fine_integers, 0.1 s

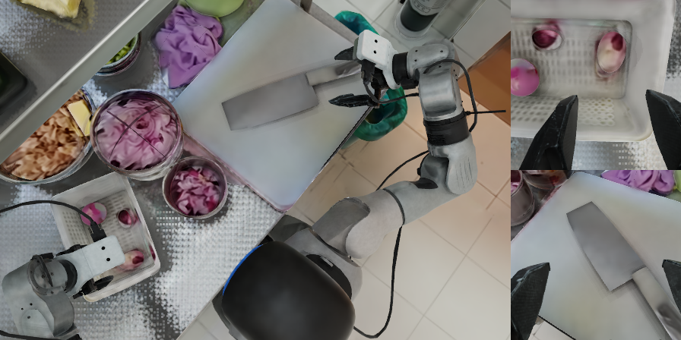R 161 -355 180, 70 40 -59, 46 -89 -5, 82. L 291 165 116, -6 -23 -97, -91 42 -4, 46. Camera 75 -4 870, 14 -18 -97, -79 -62 0
16132,-35465,17962,-25190,-5814,-12639,8220,29134,16511,11640,15817,-24984,2435,4637

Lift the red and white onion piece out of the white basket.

16132,-35463,17964,-25190,-5816,-12640,8220,28642,15754,8636,14342,-26150,1147,4532
